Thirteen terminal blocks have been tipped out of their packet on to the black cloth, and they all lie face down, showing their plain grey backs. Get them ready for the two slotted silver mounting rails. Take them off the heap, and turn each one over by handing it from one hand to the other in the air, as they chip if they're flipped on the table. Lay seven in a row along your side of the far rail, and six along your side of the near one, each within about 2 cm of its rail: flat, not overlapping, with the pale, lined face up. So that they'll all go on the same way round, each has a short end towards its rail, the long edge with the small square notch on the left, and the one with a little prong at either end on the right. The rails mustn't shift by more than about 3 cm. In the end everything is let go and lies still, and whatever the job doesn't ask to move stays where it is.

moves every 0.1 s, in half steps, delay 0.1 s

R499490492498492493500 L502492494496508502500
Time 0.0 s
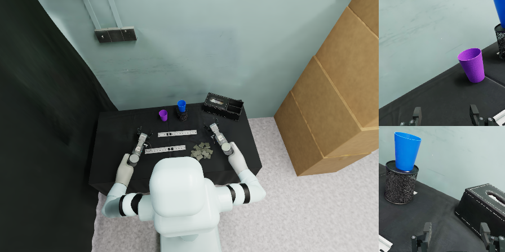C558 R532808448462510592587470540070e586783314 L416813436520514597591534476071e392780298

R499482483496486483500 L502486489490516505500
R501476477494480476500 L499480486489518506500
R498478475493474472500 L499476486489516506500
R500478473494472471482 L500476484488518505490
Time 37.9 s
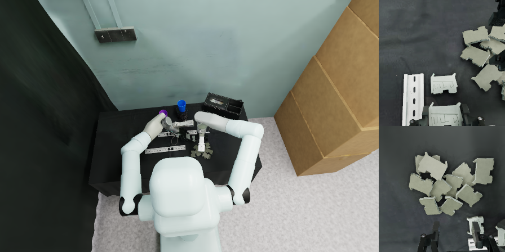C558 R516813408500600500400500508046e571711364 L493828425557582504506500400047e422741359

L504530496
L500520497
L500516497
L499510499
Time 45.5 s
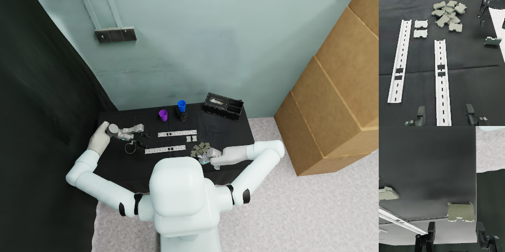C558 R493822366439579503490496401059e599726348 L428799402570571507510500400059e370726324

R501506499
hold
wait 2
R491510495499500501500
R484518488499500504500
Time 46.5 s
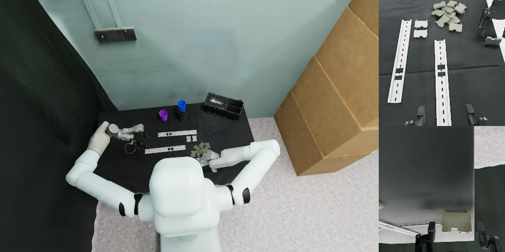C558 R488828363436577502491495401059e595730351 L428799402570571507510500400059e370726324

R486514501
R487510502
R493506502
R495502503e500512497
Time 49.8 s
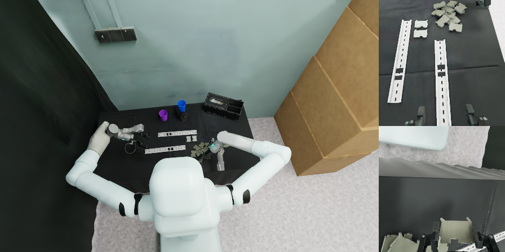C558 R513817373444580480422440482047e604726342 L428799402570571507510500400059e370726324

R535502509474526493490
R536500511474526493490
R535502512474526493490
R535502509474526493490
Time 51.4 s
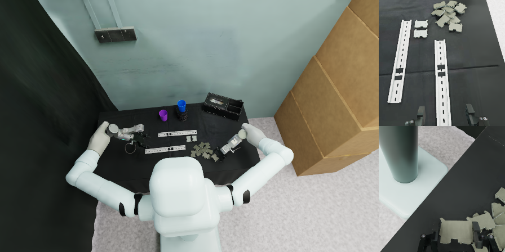C558 R538819379434568468440479577047e604726342 L428799402570571507510500400059e370726324

R514508502486514495490e503516497
R513508501484516497490e502518494
R513508501483518498490
R508506499489510498490
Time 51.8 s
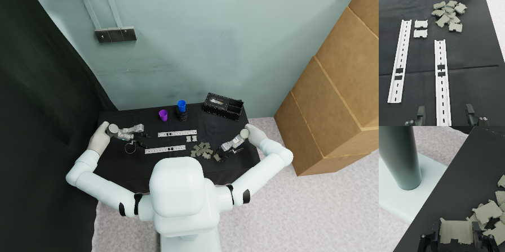C558 R542821379432566467449490585047e604728341 L428799402570571507510500400059e370726324

R507508501490508496490
R507512501487512497490
R508512499487512497490
R505508497493506499490
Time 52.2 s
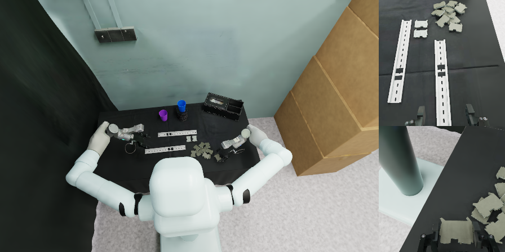C558 R543822380431565467456498590047e604729342 L428799402570571507510500400059e370726324

R500504497
hold
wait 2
R500508500
R500516500
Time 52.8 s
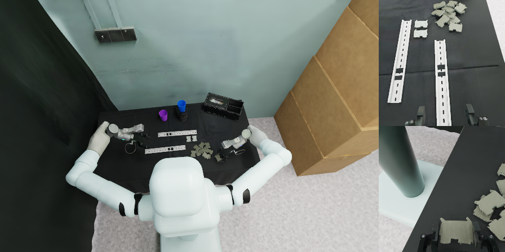C558 R543823379431564467457500590047e603730342 L428799402570571507510500400059e370726324

R500530500
R501540499
R500538497
R500530497
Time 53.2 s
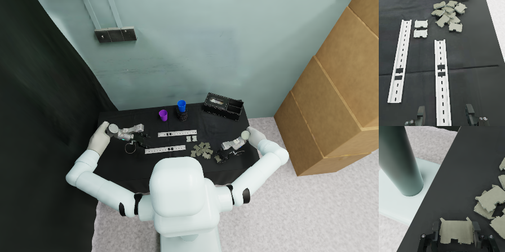C558 R543828380430564467457499590047e602732344 L428799402570571507510500400059e370726324

R500520497
R501516499
R500510500
R500506500
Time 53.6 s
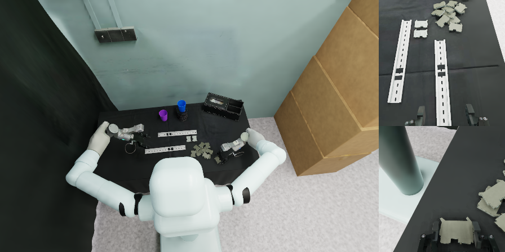C558 R543832379431564467457500590047e600735346 L428799402570571507510500400059e370726324

R500502500500500500514
R500500500500500500508
R500500500500500500505
hold
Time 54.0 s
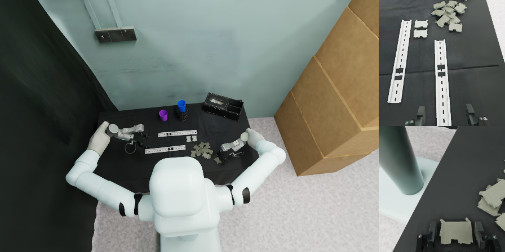C558 R544833379431564467457500590055e600735346 L428799402570571507510500400059e370726324

hold
hold
R501488501
R506474502
R510462506
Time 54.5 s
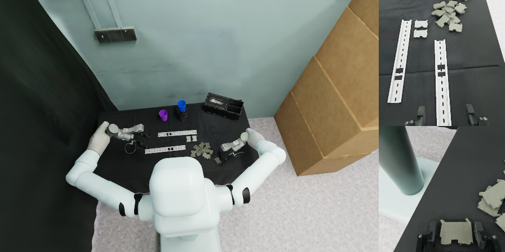C558 R544832379431564467457500590054e600734346 L428799402570571507510500400059e370726324

R512458508
R507470507507490498500
R502484504512482495500
R499490501518474495500
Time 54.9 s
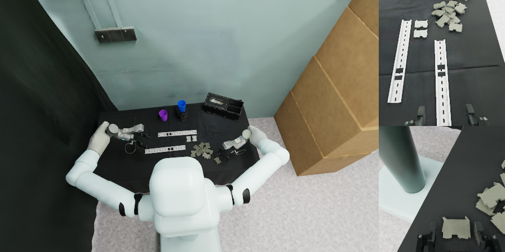C558 R546826380433566466453499588054e602731344 L428799402570571507510500400059e370726324

R497490503520468496500
R499490504521466494492
R496492504522466493492
R496490504521468494495
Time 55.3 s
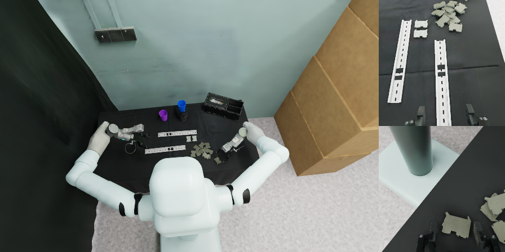C558 R547825380443573462437491577052e601729345 L428799402570571507510500400059e370726324

R495490503521468494500
R496490504521468494500
R495490503521466494500
R495490503521466494500
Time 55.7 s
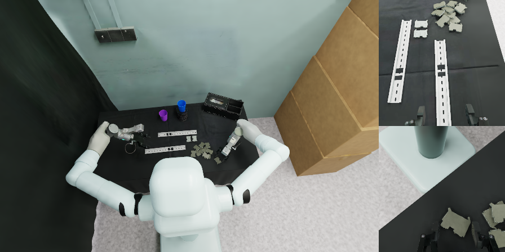C558 R547824380458582461419484556047e601726346 L428799402570571507510500400059e370726324

R493490502521466494500
R493490502521468494500
R494490500521468494500
R494490500521468494500
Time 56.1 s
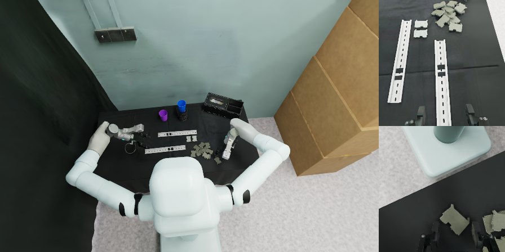C558 R547824380471589465407483532047e601724346 L428799402570571507510500400059e370726324

R493492502521468494500
R493492502521466494500
R494492500521466494500
R493492499521468494500
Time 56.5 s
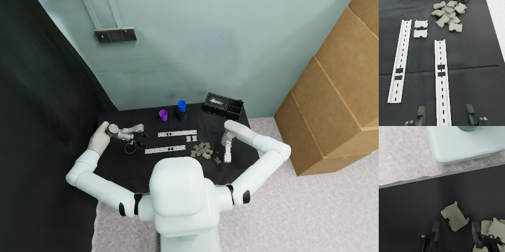C558 R546823380483595474401485507047e602723345 L428799402570571507510500400059e370726324

R493494499521468494500
R493494499521468494500
R493494499521466494500
R491494498519466493500
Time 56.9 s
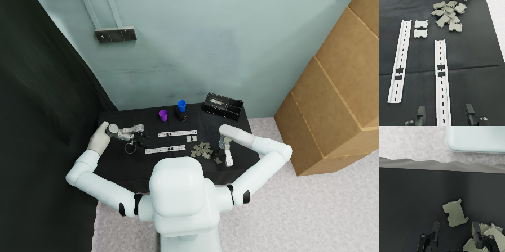C558 R546822380492598484402490485047e603723343 L428799402570571507510500400059e370726324

R491496498518468495500
R493496496517472496500
R494498495514476496500
R496498496507486498500
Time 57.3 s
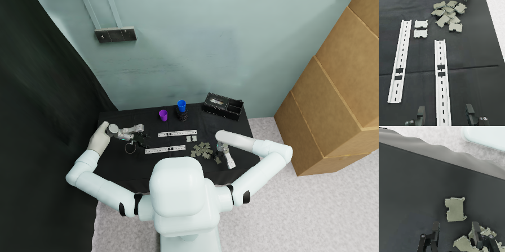C558 R545822380499600498408499460047e604723342 L428799402570571507510500400059e370726324

R497498497
hold
hold
R499518501
R496538502501496501500
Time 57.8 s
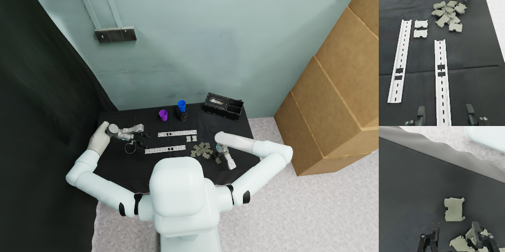C558 R544822380500600499410500457047e604724342 L428799402570571507510500400059e370726324

R497548497
R497546497499496501500
R499536499
R500528497
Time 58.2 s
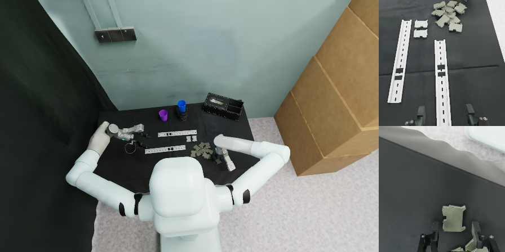C558 R544830380499600500411499454047e603727343 L428799402570571507510500400059e370726324

R500520500
R500516500
R500510500
R501506499 Le502486504
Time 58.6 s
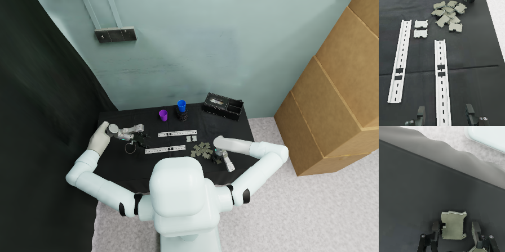C558 R543834380499600500411499454047e602728344 L428799402570571507510500400059e370726324

R503504500500500500476 Le502486504
R501502501500500500476e497492503
R501502501500500500483e497490503
R501500501501500499492
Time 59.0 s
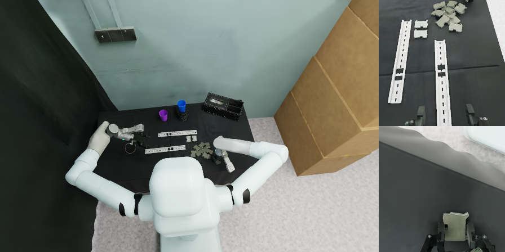C558 R543834379498600499411498454031e602728344 L428798402570571507509500400059e370725324

R501500501501500499493
R501500501500500500493
R499484501 L515492495499498489500
R497468500 L529486488499496477500
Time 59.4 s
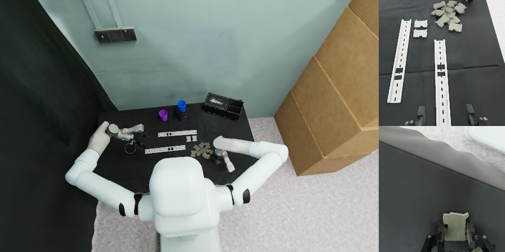C558 R543834380499600499411498454031e602727344 L428798402571570507510500400059e370725324

R488446505498504509490 L534486482498496472500
R479432508494508519490 L538484481497496470500
R471426515490512529490 L541484480495496469500
R468426515486514533490 L541486480497496468500
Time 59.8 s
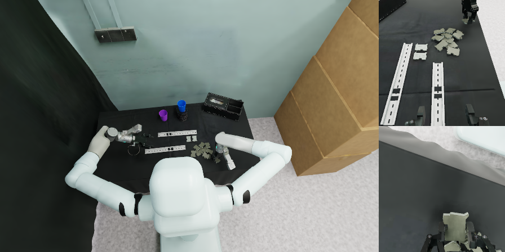C558 R540824379490599494410488457031e604724341 L436794399583554508512496401059e369727322

R468430518486514533490 L540486479497496468500
R464432519488514532490 L540486479495496469500
R478458513494510519490 L525494487497498482500
R478460513493510520490 L525494487497498482500
